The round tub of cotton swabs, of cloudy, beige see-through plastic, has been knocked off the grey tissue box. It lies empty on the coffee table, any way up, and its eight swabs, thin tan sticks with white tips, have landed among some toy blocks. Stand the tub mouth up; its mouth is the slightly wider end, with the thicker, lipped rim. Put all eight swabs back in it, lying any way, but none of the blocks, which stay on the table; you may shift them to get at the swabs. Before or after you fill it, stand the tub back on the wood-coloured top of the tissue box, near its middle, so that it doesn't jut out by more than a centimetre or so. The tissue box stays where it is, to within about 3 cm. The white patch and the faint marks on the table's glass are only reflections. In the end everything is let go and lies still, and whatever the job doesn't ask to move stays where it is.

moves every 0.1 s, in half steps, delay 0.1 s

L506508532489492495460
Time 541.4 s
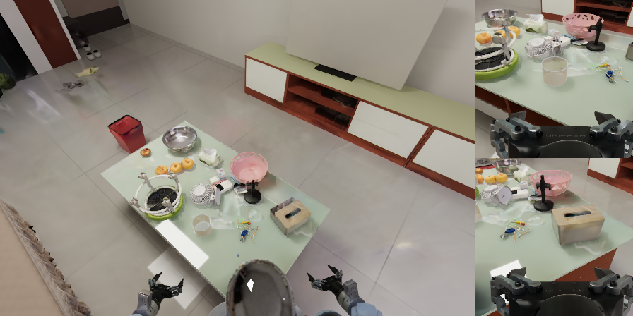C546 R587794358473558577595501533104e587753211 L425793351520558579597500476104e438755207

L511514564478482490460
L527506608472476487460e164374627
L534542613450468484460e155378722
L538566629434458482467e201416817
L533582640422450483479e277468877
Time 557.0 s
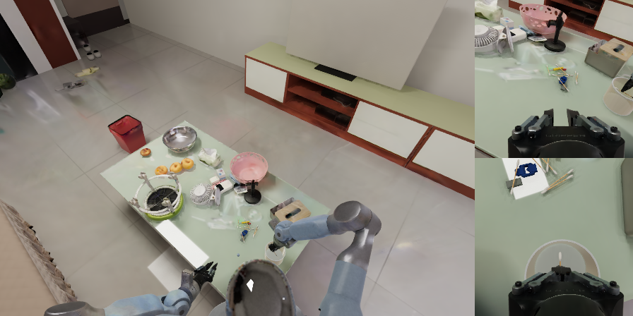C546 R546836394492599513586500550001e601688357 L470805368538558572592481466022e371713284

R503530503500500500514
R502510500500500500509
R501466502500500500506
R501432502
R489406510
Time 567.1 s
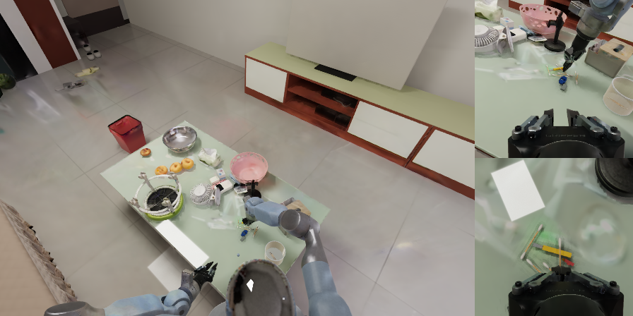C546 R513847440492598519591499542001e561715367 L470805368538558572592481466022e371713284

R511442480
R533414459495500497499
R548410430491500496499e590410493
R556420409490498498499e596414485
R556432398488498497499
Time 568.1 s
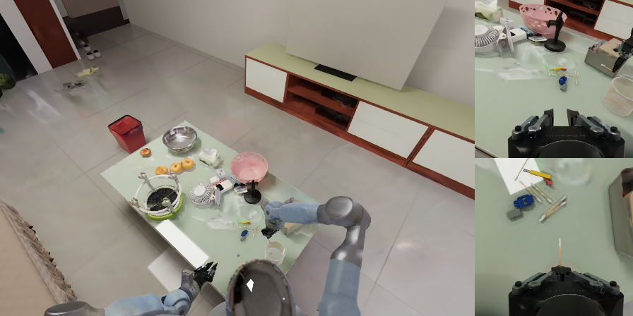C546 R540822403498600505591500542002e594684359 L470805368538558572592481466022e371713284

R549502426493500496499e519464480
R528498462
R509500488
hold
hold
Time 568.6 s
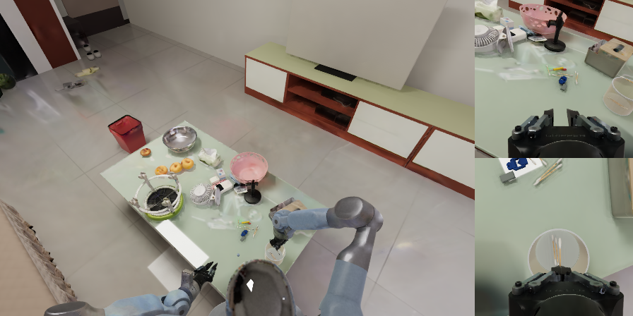C546 R548822391500600500591500542002e598680356 L470805368538558572592481466022e371713284

hold
R500520500
R500542500
R502572499
R502588500e465550526
R504576499e463540524
R508554502
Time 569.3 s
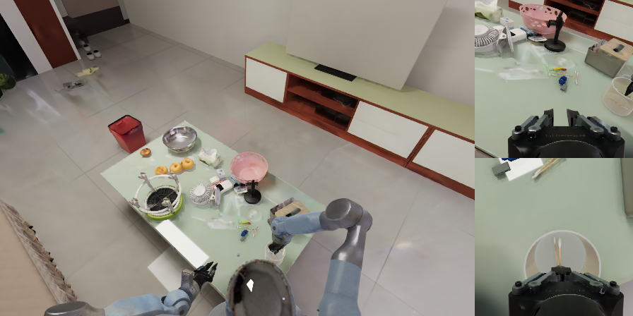C546 R547837390499600500591500542002e594688360 L470805368538558572592481466022e371713284

R507526506502500499514
R503508503500500500513
R501468502500500500510e490464498
R501436504e495438488
R495408513
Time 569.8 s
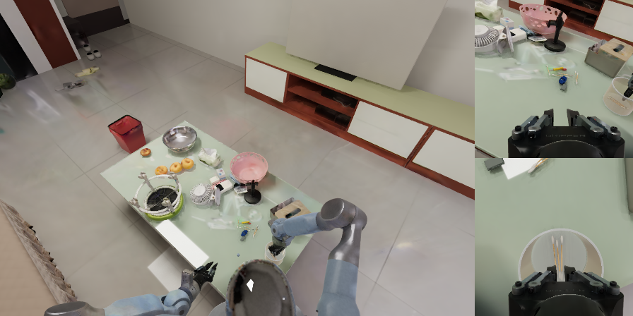C546 R548838391500600500591500542013e591688361 L470805368538558572592481466022e371713284

R490396514
R468426548503480505500
R443464579506462510500
R435494597508456510500e438514526
R428504606508454510500e421524530
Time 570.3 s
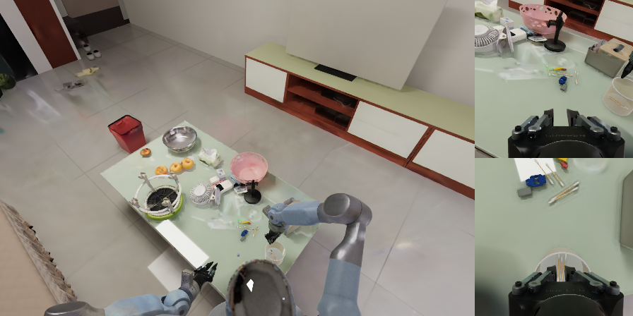C546 R539821401495600502581503559013e588679359 L470805368538558572592481466022e371713284

R434520609509452506500
R438534610511454507500
R436552602512454509500
R443564597512454509500
R463562575511464507500
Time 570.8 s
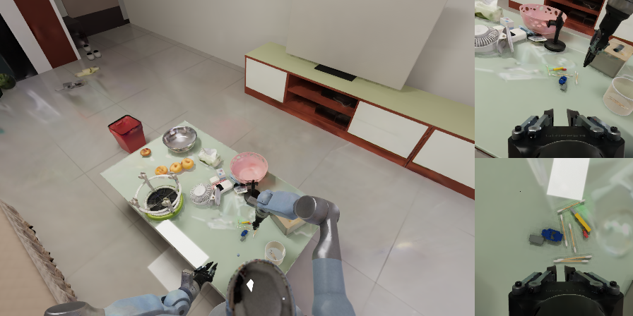C546 R520829425484599504546503589013e570691366 L470805368538558572592481466022e371713284

R474552562509474504500
R491528537506488501500e489552501
R500508516e506522499
R501496506
R503498505
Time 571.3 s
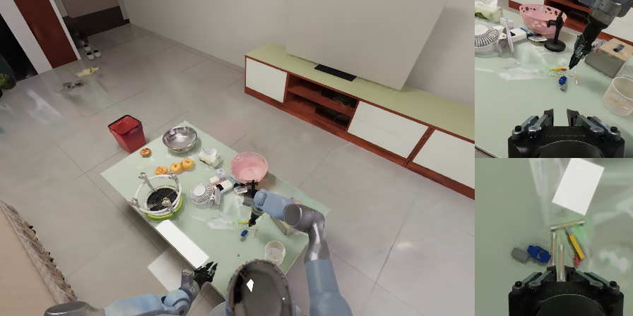C546 R515838434481598506531500595013e562706367 L470805368538558572592481466022e371713284

R503500503
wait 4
R497520503
R494540507
R491546502
R494538501
R497524503e505536495
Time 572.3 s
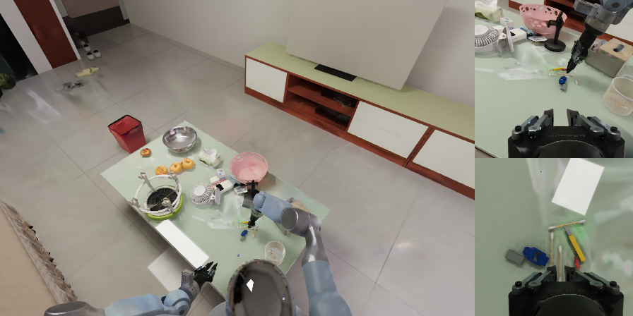C546 R514844435481598506531500595013e560713367 L470805368538558572592481466022e371713284

R498518501e509530496
R494512499
R498512500
R499510498500502500486
R499510494498500500486
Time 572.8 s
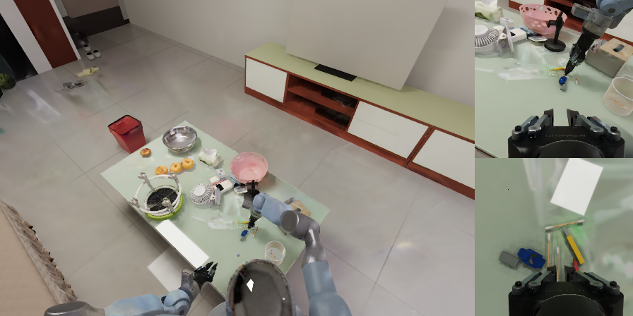C546 R514847437481598507532499595010e561718366 L470805368538558572592481466022e371713284

R499510489498500500493
R500508492e509512498
R503478486e532480504
R507446479
R517410463498498500499
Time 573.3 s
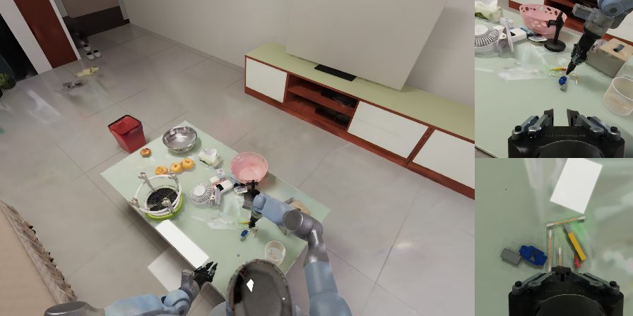C546 R516845435482598507532499595001e565715366 L470805368538558572592481466022e371713284

R527398443
R539410419497498497499
R546424406
R554454392e591428467
R563478386496498499499
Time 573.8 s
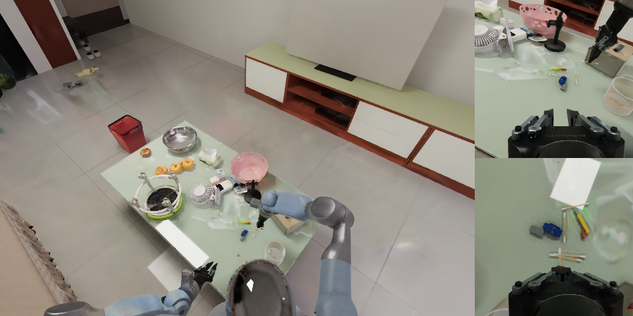C546 R527823421483598508533498595001e585691363 L470805368538558572592481466022e371713284

R568498377495498497499
R567502381495498497499
R553504402e541462469
R542504424e518460478
R523500458
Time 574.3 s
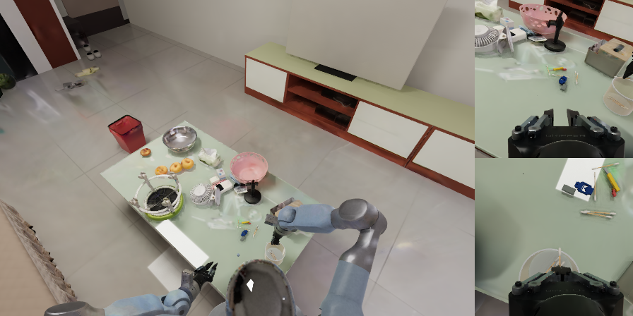C546 R543822397485599506532499595001e602681354 L470805368538558572592481466022e371713284

R509500482
R497498495
hold
hold
hold
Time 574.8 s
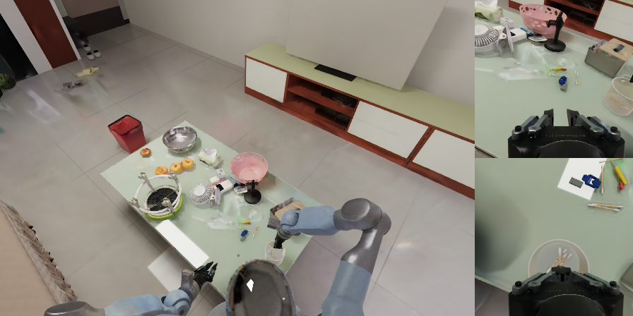C546 R545822393485599505532500595001e603679353 L470805368538558572592481466022e371713284

hold
R500542500
R500582500
R505600495
R506594499e468562529
R506554501500500498517e472530520
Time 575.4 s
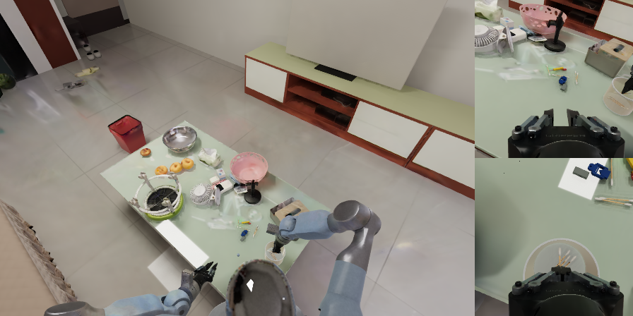C546 R545837393485599505532500595001e600687357 L470805368538558572592481466022e371713284

R506518499500500498517
R501466504500500498514
R501432502
R491406512502498500500
R487398517500496500500
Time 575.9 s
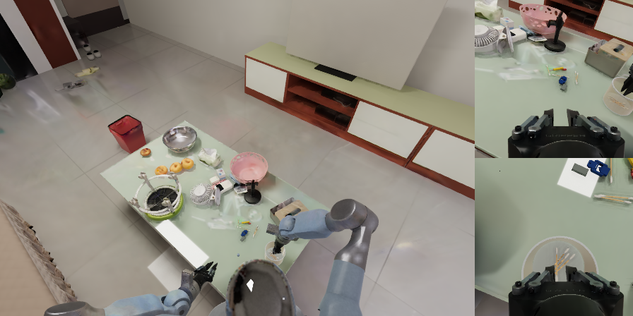C546 R545832393487599505532499595018e597685358 L470805368538558572592481466022e371713284

R470430546503464497500e450444504
R457466574508432492500e411474527
R458494586507424489500
R459504593507426489500
R461518591507426489500
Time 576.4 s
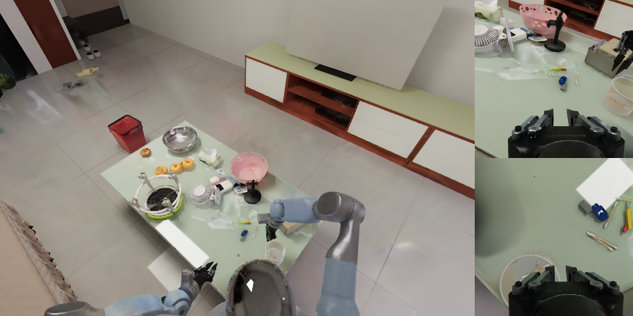C546 R535821406489599502483497599018e583677360 L470805368538558572592481466022e371713284

R459528589504424491500e443576529
R468548581504424491500e458602527
R461560575503428495500
R470562554499436494500
R483558545502446492500e460598504
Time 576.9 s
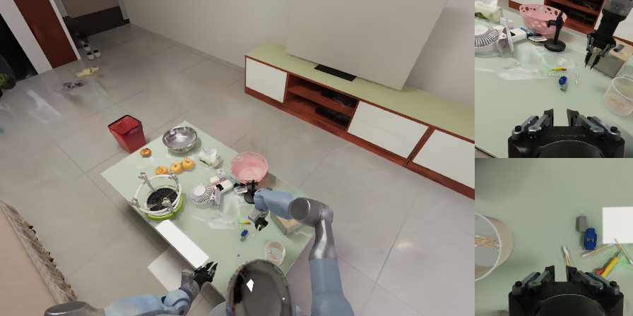C546 R525831423496600499422498563018e566695367 L470805368538558572592481466022e371713284

R499534529503472495500e494562501
R492512508
R502498507
R505500503
R503500503
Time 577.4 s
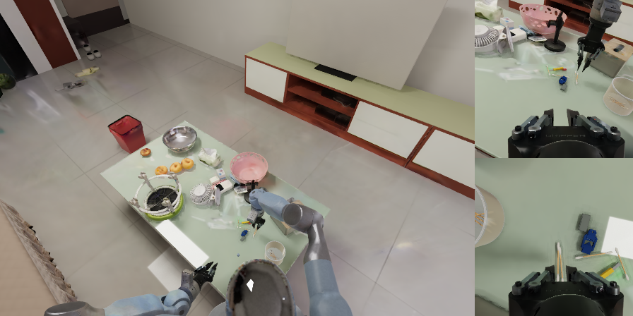C546 R524837427499600500412499548018e562706367 L470805368538558572592481466022e371713284

hold
hold
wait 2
R502522500
R501542502500502500500
R499546498
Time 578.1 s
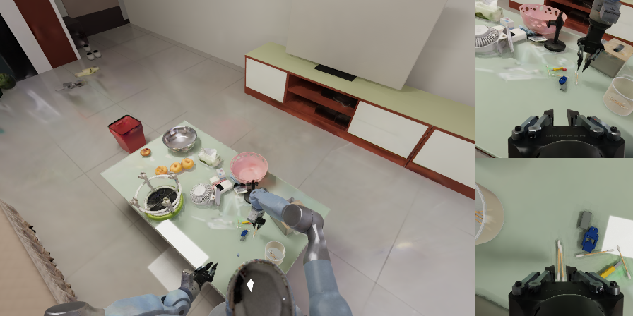C546 R525840428499600500413500548018e562708367 L470805368538558572592481466022e371713284

R498538500e507550496
R499524504e514542495
R494518499
R496510501
R498510501
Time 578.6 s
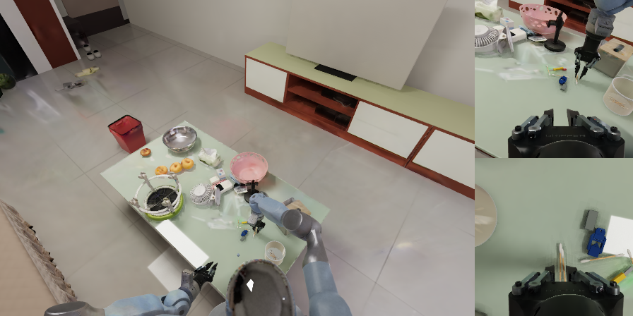C546 R525847428499600500413500549018e562717366 L470805368538558572592481466022e371713284

R496510499500500500482e507522496
R497510495500500500482e511524497
R500500500500500500500
R500500500500500500510
R499496504502498500510
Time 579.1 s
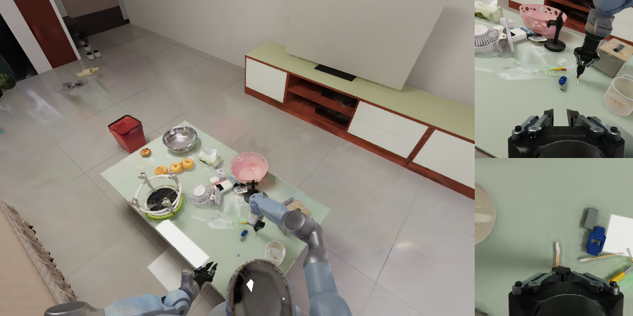C546 R525848429500600500412500548000e563720366 L470805368538558572592481466022e371713284

R498498501500500500508
hold
hold
R494500499
R494500499
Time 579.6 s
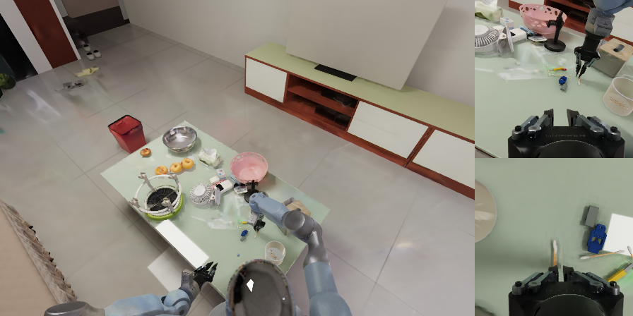C546 R525847429501600500412500548009e563720366 L470805368538558572592481466022e371713284

hold
hold
R501504496
R500506492498502501500
R500508492498502501491
R501508494500502500491
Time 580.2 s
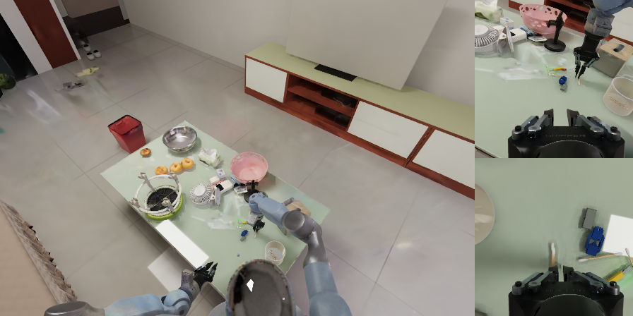C546 R524847429500600500413500549006e563720366 L470805368538558572592481466022e371713284

R501506496e513516497
R501506496e516518496
R500476492
R502448490
R507408487
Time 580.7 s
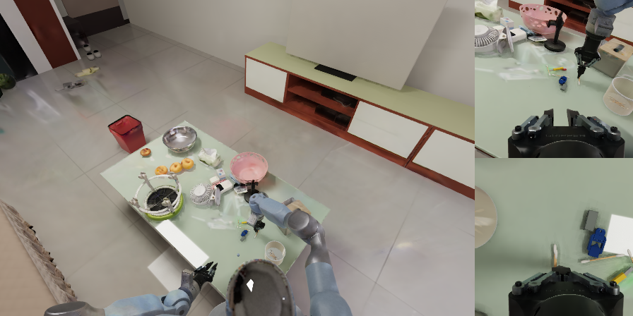C546 R525845427500600500413500550000e568719366 L470805368538558572592481466022e371713284

R512390478e579430499
R524400452e598436487
R528418429
R544456406
R553484396
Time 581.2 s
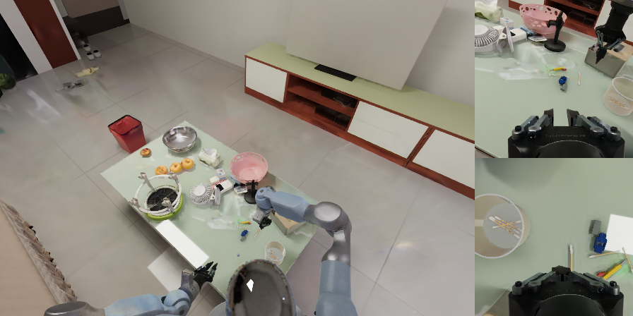C546 R532823418500600501414499551000e589703363 L470805368538558572592481466022e371713284

R559502387
R558502389e594496451
R543500410e577506457
R528502427
R512500462
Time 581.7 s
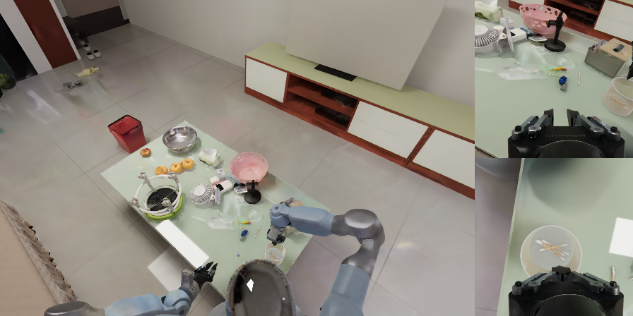C546 R546822394500600500413500550000e610699353 L470805368538558572592481466022e371713284

R505500487
hold
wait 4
R487498526500500500514
R473498549500498500511
R456498580500498500509
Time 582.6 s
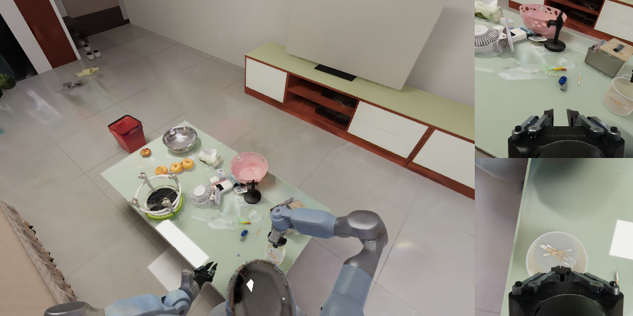C546 R545822394500600500413500549006e610699353 L470805368538558572592481466022e371713284

R449498597
R448508609
R451520607500500500500e417556535
R459548593e415574528
R461568583
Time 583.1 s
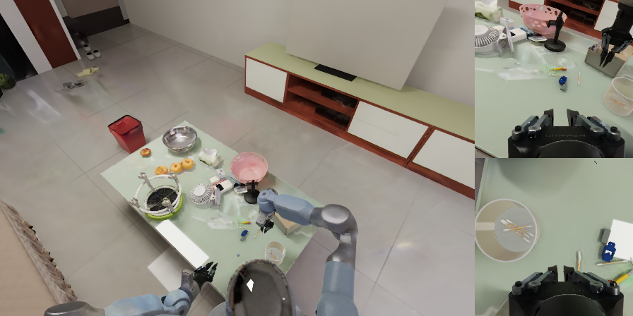C546 R532825417500600499411500546011e591707362 L470805368538558572592481466022e371713284

R480570557
R490558539502502499500
R501532521
R501512504e494518499
Re503510497
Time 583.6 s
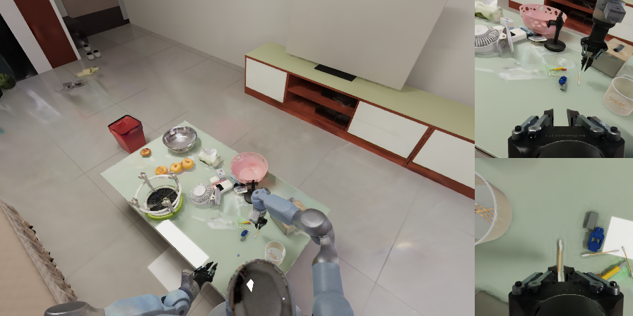C546 R527837427500600500411500546011e576719365 L470805368538558572592481466022e371713284

hold
hold
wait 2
R498506500
R498510500
R496512499
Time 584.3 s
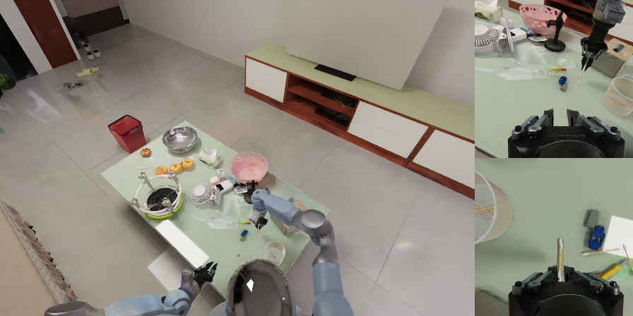C546 R527838428500600500412500547011e576720365 L470805368538558572592481466022e371713284

R498512501
R498512501
R498514500498500500500
R498514500e493522496
R498514500e495522495
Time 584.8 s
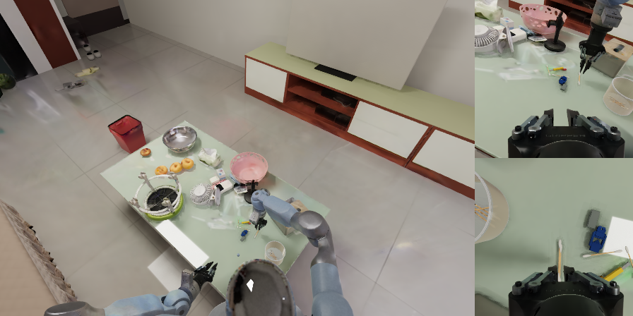C546 R527841428500600499411501546011e574723365 L470805368538558572592481466022e371713284

R496510499500502500500
R498510500
R498510501
R498512500
R498508500
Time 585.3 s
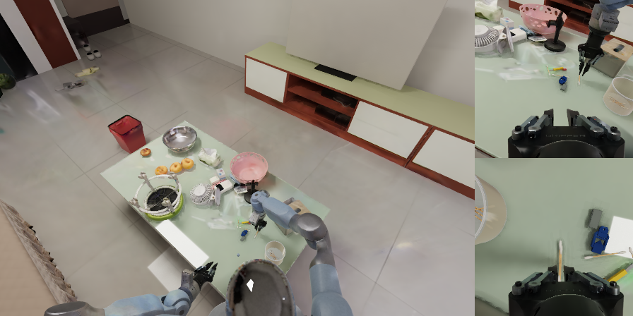C546 R527844427501600499412501547011e573726364 L470805368538558572592481466022e371713284

R498510500
R500512502
R500512500e497520495
R500510500e499520494
R495508497
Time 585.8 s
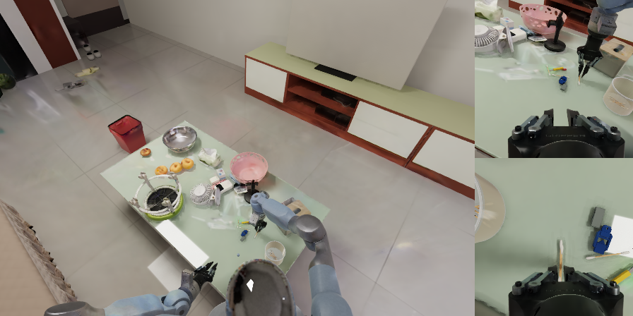C546 R527846428501600499412501547011e572728363 L470805368538558572592481466022e371713284

R500508500
R500508502
R498508501
R500500500
R500500500
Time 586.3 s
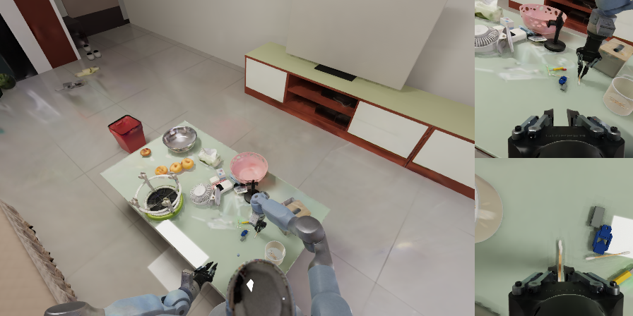C546 R527847428501600499412501547011e572730363 L470805368538558572592481466022e371713284

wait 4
R497506497
R495512495
R495512495500498500489
R498512493500500500489
R498512493500500502495
R498510493
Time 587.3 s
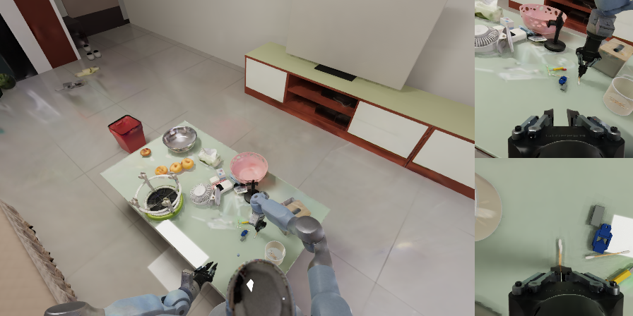C546 R527847429501600500412501547003e572730363 L470805368538558572592481466022e371713284

R498482491
R499454489
R503410486e560462500
R504384484e573452497
R510396461
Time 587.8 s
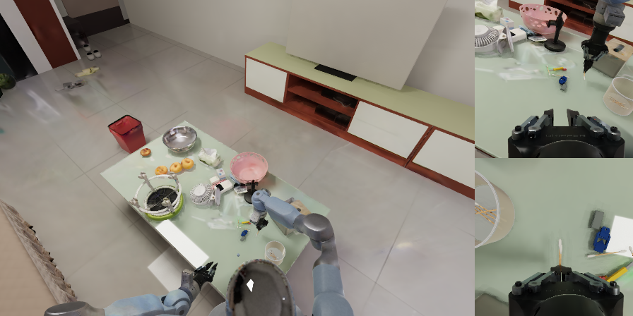C546 R529836426502600499412502548003e581725363 L470805368538558572592481466022e371713284

R519416439
R539454411
R544482398
R548498388
R548500388
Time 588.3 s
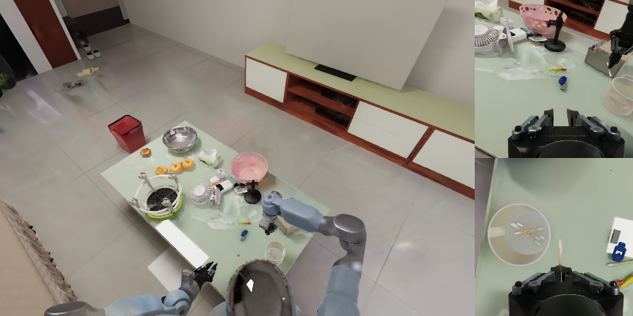C546 R539823408501600500412501548003e604716356 L470805368538558572592481466022e371713284

R537498410
R526498430
R511498466
R503498488
hold
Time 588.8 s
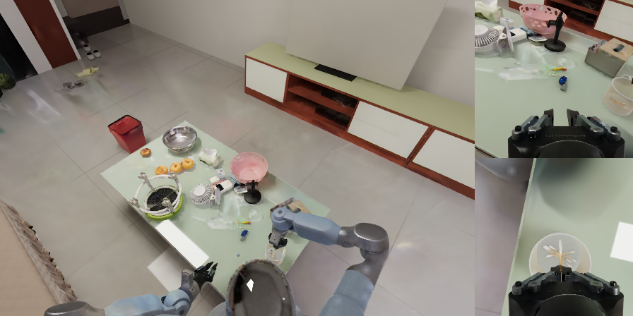C546 R547823391501600499412501547003e617714347 L470805368538558572592481466022e371713284

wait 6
R500540502
R500580500
R504600491
R503594495
R502554499500500500514e493538496
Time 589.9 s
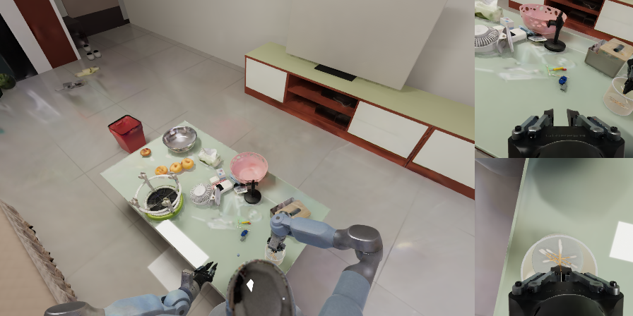C546 R546837391500600500411500547003e615719348 L470805368538558572592481466022e371713284

R505520495500500500509e502520492
R500466500500502502506
R499430498
R486402513502496500500
R479396518502492500500
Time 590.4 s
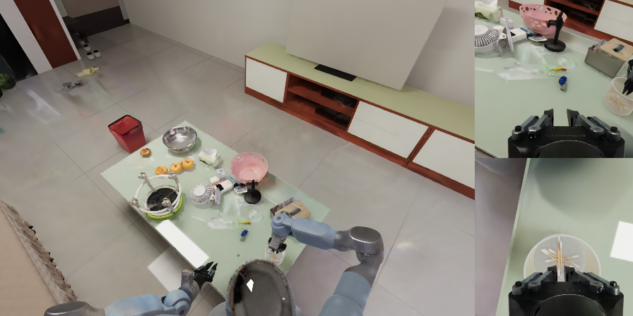C546 R547833391500600500412500547012e615720348 L470805368538558572592481466022e371713284

R455430542503462505500
R437470565504432507500
R433498572507422506500e441512539
R438504575509424504500e440516535
R435516572509424504500
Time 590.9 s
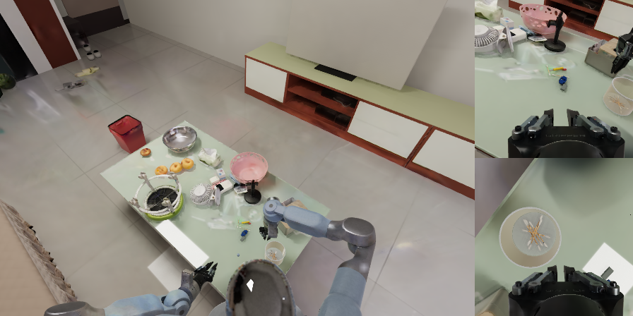C546 R534821404495600503400495497012e607714354 L470805368538558572592481466022e371713284

R433522572510424502500
R442532568510426500500
R456534586517414496500e341396549
R461546591520406495500e356462532
R454556587520400495500e365510522
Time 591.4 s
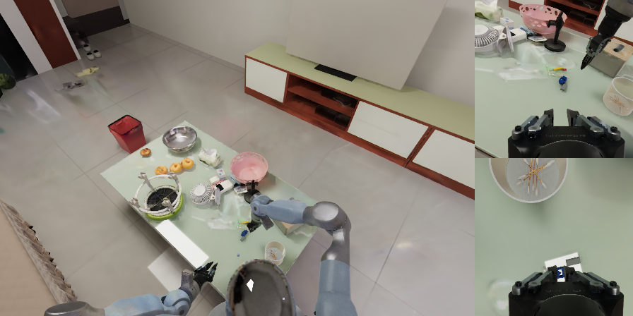C546 R516828419486599508421494439012e583703365 L470805368538558572592481466022e371713284

R453558573516410494500e381534514
R461556558514424493500e402550505
R485530535509466496500
R506506518
R504498507
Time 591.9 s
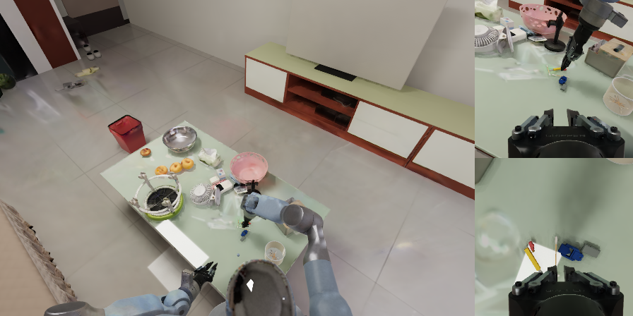C546 R507838432484598510467504406012e561708367 L470805368538558572592481466022e371713284

R501500504
hold
hold
hold
hold
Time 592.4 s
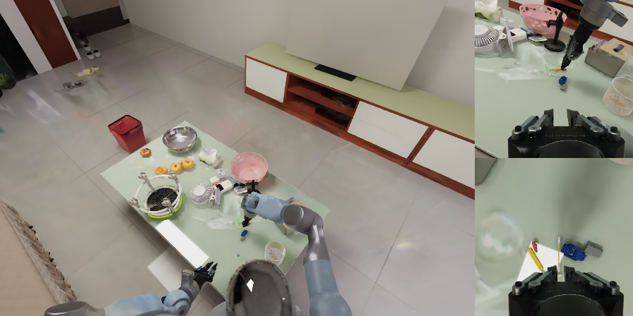C546 R507838433484598511467505406012e561709367 L470805368538558572592481466022e371713284

R495522503
R490542508500504500500
R493544504
R494534507
R498522508
R499518504e503530497
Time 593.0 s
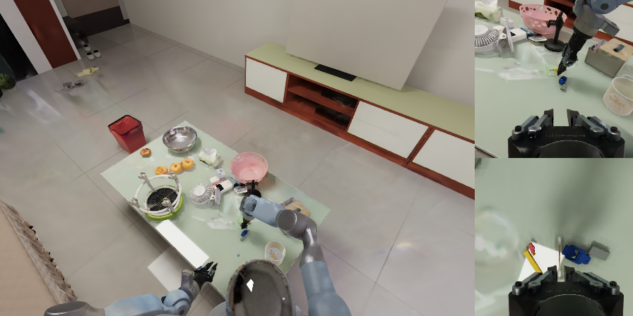C546 R505846434484598511465505406012e557716366 L470805368538558572592481466022e371713284

R501512502e509524496
R496510499
R501510496498500500488
R501510494498500500488
R503510495500500500495
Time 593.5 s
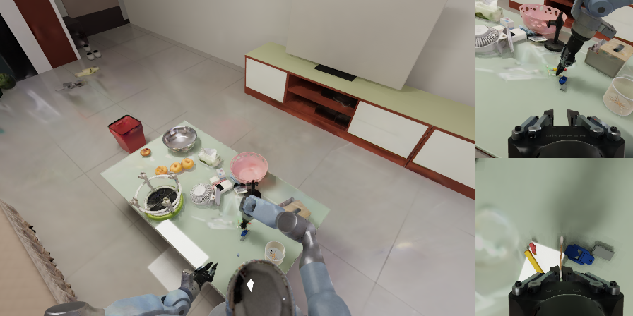C546 R505848435484598511465505406003e558719366 L470805368538558572592481466022e371713284

R502508492
R508478483
R516446477
R532412461496500499499e585418507
R546402439e604406497
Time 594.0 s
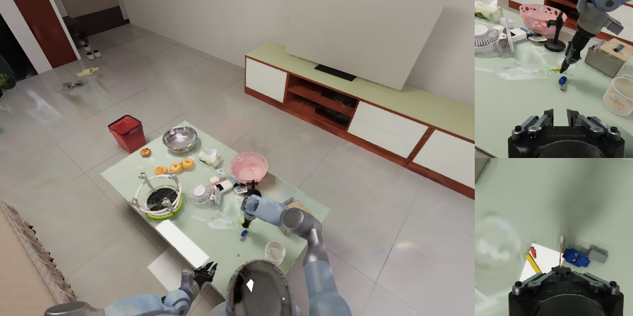C546 R509841432485598511465506407001e565712366 L470805368538558572592481466022e371713284

R555412419494498501499
R558424405492496500499
R570450400494498501499
R579472396494498499499e579426464
R584492387494498499499e562432464
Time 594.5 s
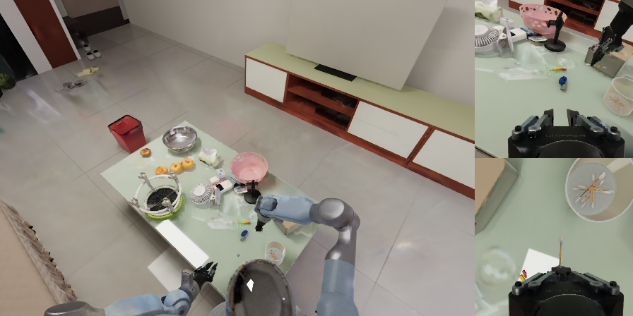C546 R527823414486599508465503406001e590692362 L470805368538558572592481466022e371713284

R586496394494498499499
R574502407494500499499
R553502429
R524498461e505472489
R508498485e485478501
